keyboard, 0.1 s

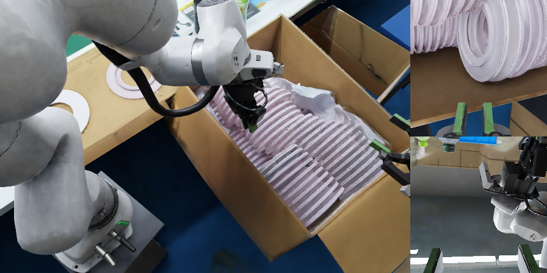R 383 607 294, -73 0 69, -68 14 -72, 71. L 119 744 376, 29 90 -33, 58 -44 -69, 19. Camera 863, 0 91 42, 100 0 0

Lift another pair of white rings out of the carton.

L> d14 f1 s3 k1
